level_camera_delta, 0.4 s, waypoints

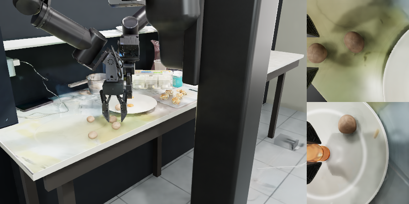R -114 455 1259, 0 100 0, -2 0 100, 28. L -152 469 1014, 0 100 0, 100 0 3, 47. Camera 517, 0 36 93, 100 -1 0

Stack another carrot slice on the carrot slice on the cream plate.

R501530500500500500492 L502519500500501500501
